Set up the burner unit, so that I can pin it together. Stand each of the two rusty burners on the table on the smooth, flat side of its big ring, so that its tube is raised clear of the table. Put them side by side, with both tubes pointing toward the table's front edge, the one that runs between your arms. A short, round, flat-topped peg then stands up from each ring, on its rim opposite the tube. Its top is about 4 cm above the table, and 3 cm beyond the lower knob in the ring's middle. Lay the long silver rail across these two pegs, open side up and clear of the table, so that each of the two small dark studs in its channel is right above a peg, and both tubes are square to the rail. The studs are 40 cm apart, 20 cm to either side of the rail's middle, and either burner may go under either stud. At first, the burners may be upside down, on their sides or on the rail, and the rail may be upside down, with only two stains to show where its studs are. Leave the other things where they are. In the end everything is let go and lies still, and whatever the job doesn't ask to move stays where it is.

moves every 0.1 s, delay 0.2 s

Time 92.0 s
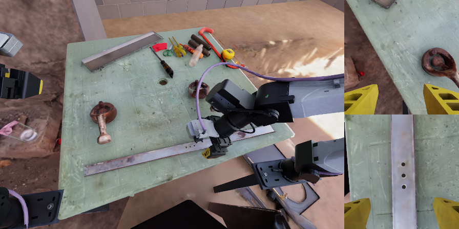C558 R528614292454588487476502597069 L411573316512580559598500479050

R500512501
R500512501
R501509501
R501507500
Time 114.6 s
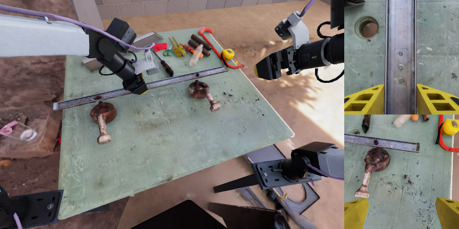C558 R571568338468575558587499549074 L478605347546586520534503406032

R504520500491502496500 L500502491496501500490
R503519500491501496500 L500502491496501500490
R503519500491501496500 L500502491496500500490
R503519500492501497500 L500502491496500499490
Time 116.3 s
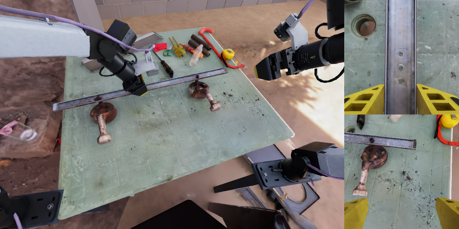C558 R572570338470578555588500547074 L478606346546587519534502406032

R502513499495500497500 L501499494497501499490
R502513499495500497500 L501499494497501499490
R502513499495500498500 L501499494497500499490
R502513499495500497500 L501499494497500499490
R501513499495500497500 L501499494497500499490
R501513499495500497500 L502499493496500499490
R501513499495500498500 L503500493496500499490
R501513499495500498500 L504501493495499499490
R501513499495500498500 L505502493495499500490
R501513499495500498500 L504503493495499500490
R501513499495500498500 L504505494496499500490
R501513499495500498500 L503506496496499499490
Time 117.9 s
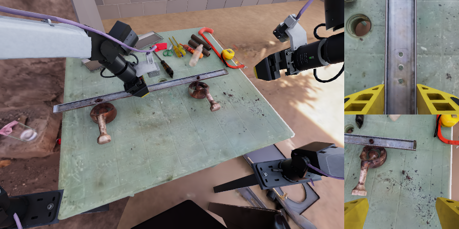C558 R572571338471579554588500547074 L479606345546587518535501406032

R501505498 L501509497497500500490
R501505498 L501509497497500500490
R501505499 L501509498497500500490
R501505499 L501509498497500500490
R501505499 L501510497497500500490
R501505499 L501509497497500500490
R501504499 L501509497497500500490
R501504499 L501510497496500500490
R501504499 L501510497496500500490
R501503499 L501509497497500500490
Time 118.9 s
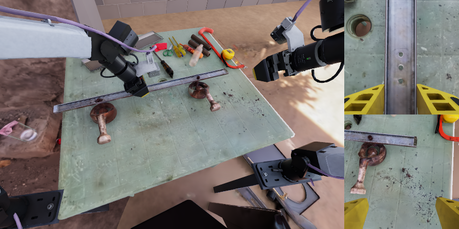C558 R572572338472580553588500547074 L479606345546587518535501406032

R500503499 L501509497497500500490
R500503499 L501509497497500500490
R500503499 L501509497497500500490
R500503499 L501509497497500500490
R500503499 L501508497497500500490
R500503499 L501507497497500500490
R500503499 L501504498
R500502499
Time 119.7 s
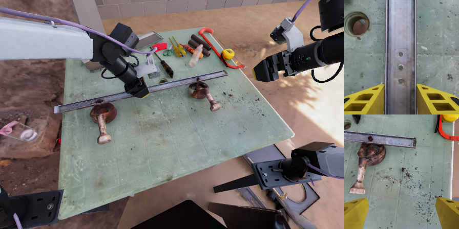C558 R572573338472580553588500547074 L479608344546587516535499406032

R500502499
hold
hold
L500500499499500499539
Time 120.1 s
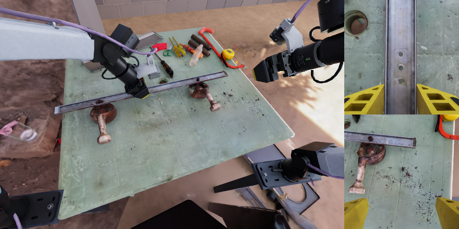C558 R572573338472581552588500547074 L479609344546587516535499406032

L500500499499500500539
L499501499499500500533
L497502499
L497502499
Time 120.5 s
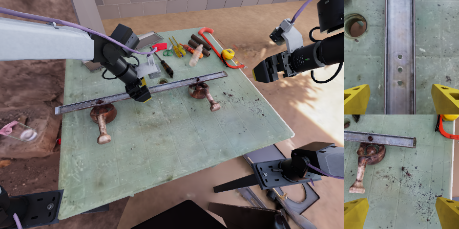C558 R572573338472581552588500547074 L480608344547587516534498406069

L496502499
L496502499
L496502499
L496502499
L496502499
L496502499
L495489499
L495476499
L492460498
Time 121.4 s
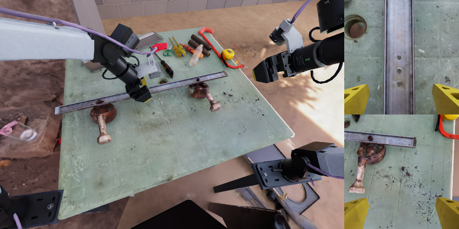C558 R572573338472581552588500547074 L480608344548586515534498406070

L488449497
L481440492
L476431488
L473430488
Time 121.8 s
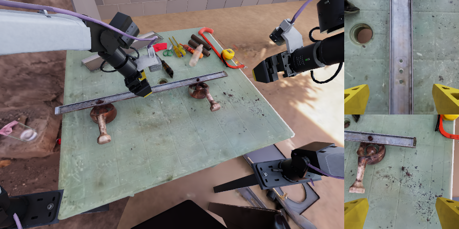C558 R572573338472581552588500547074 L481600345548587515534497406070

L472435487
L475453485
L479468484497501503500
L484482485497501503500
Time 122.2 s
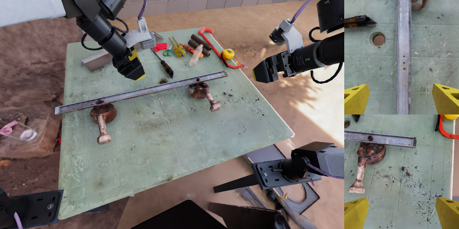C558 R572573338472581552588500547074 L476580345549586518535499406070

L487488489498501503500
L490490492
L491488494
L492489496
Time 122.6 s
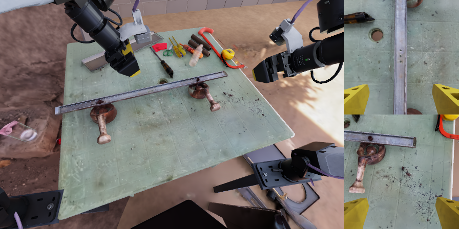C558 R572573338472581552588500547074 L474576342547587514535497406070

L492489496
L492489497
L493489497
L493489497
L493489497
L493489497
L493489497
L493489497
L493489497
L493489497
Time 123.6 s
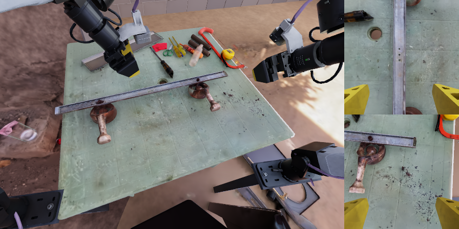C558 R572573338472581552588500547074 L474576342547587514535496406070

L494489498
L496492499
L498496500
L498499500
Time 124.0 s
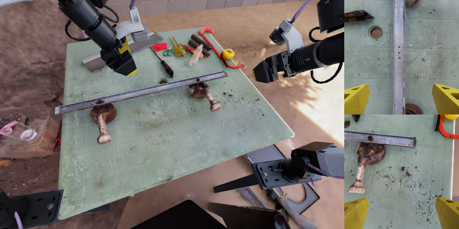C558 R572573338472581552588500547074 L472574341547587514534497406070

L498499501
hold
L498499501
hold
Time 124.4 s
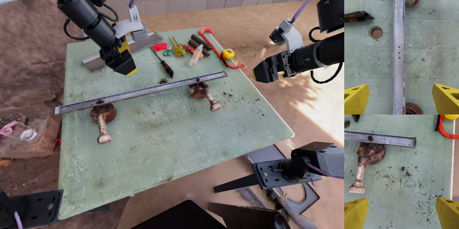C558 R572573338472581552588500547074 L472574341547587514534497406070

hold
hold
hold
hold
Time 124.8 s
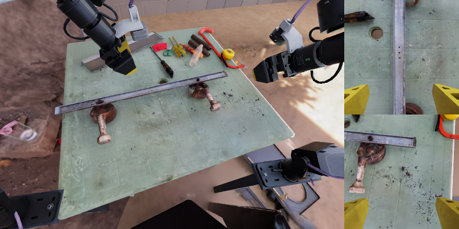C558 R572573338472581552588500547074 L472574341547587514534497406070

hold
hold
hold
hold
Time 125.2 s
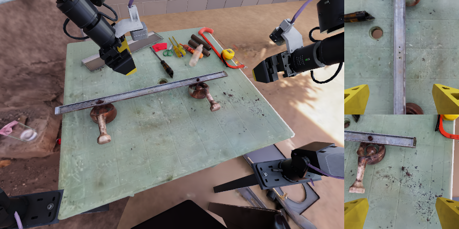C558 R572573338472581552588500547074 L472574341547587515534497406070

done
